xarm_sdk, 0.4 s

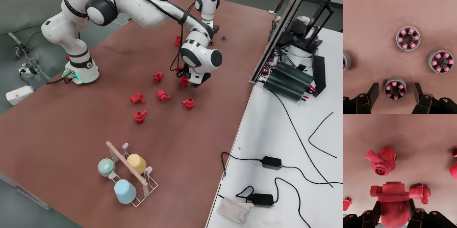R 560 -315 138, -55 37 -75, -37 -91 -18, 49. L 520 199 20, 0 0 -100, -22 -98 0, 58. Camera 853 -1126 859, -22 56 -80, 89 44 6
right.set_servo_cartesian([559.7, -314.9, 138.2, -166.7, 39.7, -13.4])
right.set_gripper_position(496)
left.set_servo_cartesian([520.1, 199.0, 20.4, 180.0, 0.1, -12.5])
left.set_gripper_position(582)

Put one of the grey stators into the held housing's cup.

right.set_servo_cartesian([543.4, -249.0, 144.3, -163.7, 47.0, -19.4])
right.set_gripper_position(98)
left.set_servo_cartesian([517.7, 201.2, 23.5, 180.0, 0.1, -12.6])
left.set_gripper_position(546)
